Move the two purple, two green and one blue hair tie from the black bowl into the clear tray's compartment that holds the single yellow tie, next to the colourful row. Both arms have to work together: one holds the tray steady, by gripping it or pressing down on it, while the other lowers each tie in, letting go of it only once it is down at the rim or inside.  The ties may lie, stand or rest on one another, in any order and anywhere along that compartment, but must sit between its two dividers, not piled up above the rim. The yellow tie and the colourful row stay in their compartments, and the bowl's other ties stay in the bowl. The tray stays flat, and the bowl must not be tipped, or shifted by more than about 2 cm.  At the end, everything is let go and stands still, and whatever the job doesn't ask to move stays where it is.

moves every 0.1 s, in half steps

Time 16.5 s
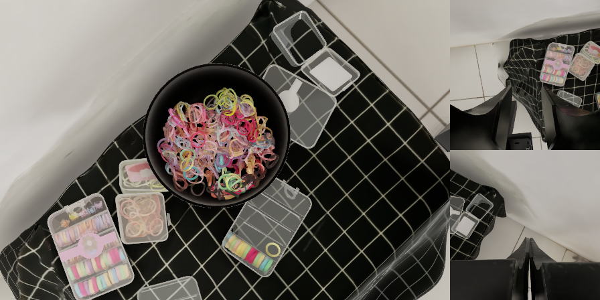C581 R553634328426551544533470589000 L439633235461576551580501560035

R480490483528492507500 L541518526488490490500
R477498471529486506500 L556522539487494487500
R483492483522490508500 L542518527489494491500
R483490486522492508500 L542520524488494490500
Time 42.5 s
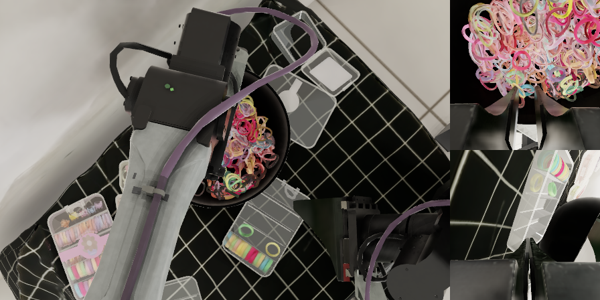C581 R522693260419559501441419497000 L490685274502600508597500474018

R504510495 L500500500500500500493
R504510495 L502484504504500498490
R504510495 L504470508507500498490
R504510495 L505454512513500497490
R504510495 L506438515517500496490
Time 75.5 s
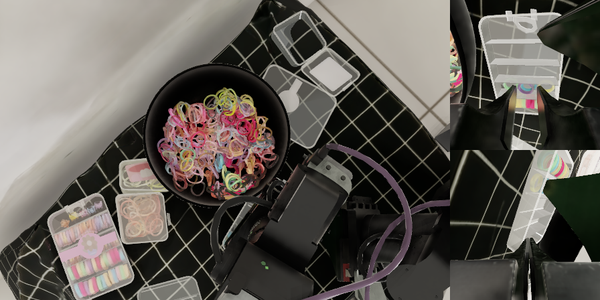C581 R522693260419559501441419497000 L512693253510594533581511443025

R504510495
R504510495 L500496500
R504510495 L505478507505500497500
R504510495 L508460512511500493500
R504510495 L510442516516500490500
R504510495 L512426520520500488500
R504510495 L515398520526502485500
R504510495 L516382518528506484500
R504510495 L503368531527518496507
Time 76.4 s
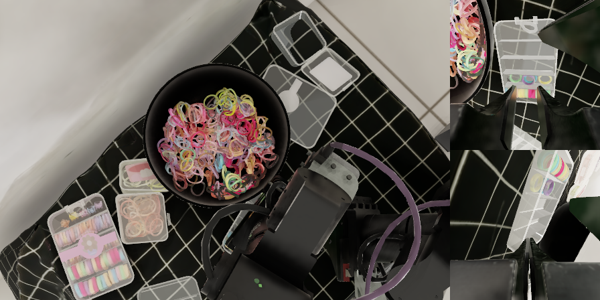C581 R522693260419559501441419497000 L513683254515591540581512443025

R504510495 L489362548525528508507
R504510495 L470380561518538520505
R504510495 L450408560510544529500
R504510495 L430446556499546536500
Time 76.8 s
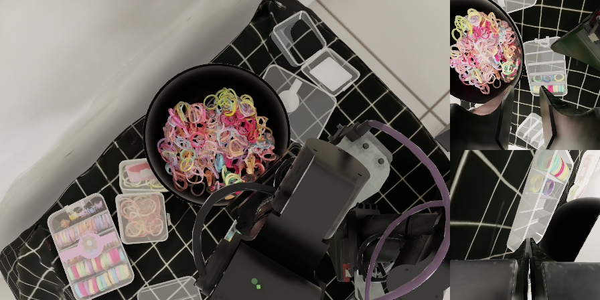C581 R522693260419559501441419497000 L513665264517587546570522432031

R504510495 L421482552490546541500
R504510495 L421508546481548542500
R504510495 L423514540477550541500
R504510495 L426514540476552535500
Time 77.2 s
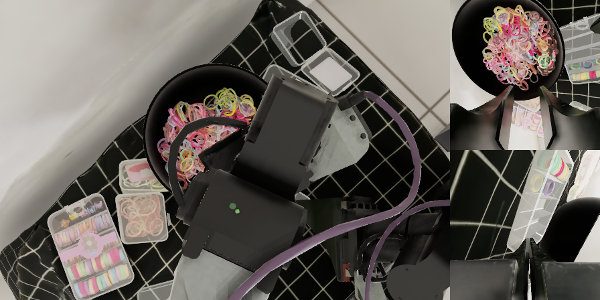C581 R522693260419559501441419497000 L502665273508592537550529418031

R504510495 L425516537473552532500
R504510495 L425526531470552527500
R504510495 L429534527467550524500
R504510495 L444528511472540518500
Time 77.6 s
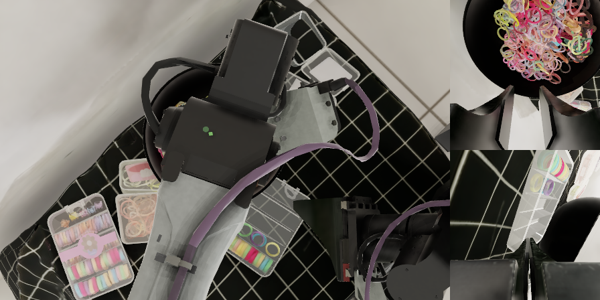C581 R522693260419559501441419497000 L493668281502597525528524407031

R504510495 L453530503473534514500
R504510495 L461528497477530509500
R504510495 L463530501478526508500
R504510495 L462532499479522506500
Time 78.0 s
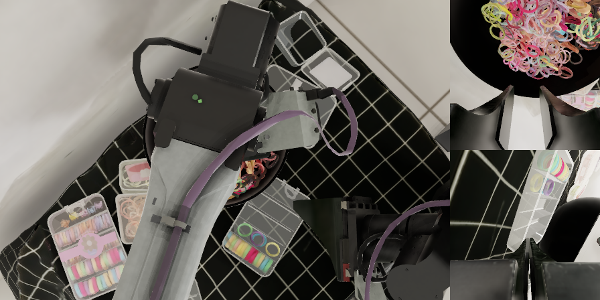C581 R522693260419559501441419497000 L489673282499599516514516402031

R504510495 L467524499482518503500
R504510495 L474520497485514503500
R504510495 L479518493487510500500
R504510495 L482520493487508500500
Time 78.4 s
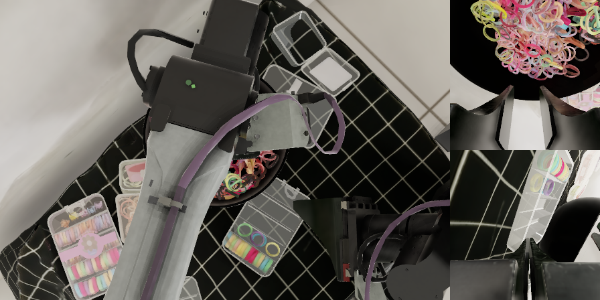C581 R522693260419559501441419497000 L487675282498599511508511401031

R504510495 L481522492487506500500
R504510495 L479526493487506500500
R504510495 L479522493487504500500
R504510495 L481516495490504500500
